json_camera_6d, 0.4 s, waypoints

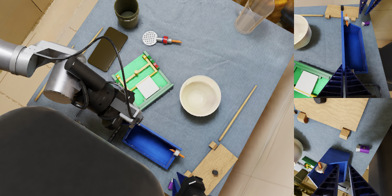R 93 245 796, -10 -27 96, -43 88 21, 24. L -31 74 799, 59 48 65, -52 84 -14, 6. Camera 904, 0 -17 -99
{"right": {"position": [0.093, 0.245, 0.796], "rotation": [0.896, 0.393, 0.206, -0.433, 0.878, 0.206], "gripper": 0.024}, "left": {"position": [-0.031, 0.074, 0.799], "rotation": [0.612, 0.256, -0.748, -0.525, 0.839, -0.143], "gripper": 0.006}}

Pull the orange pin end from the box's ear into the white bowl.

{"right": {"position": [0.105, 0.192, 0.782], "rotation": [0.894, 0.432, 0.114, -0.428, 0.756, 0.495], "gripper": 0.023}, "left": {"position": [-0.031, 0.074, 0.799], "rotation": [0.612, 0.256, -0.748, -0.525, 0.839, -0.143], "gripper": 0.000}}
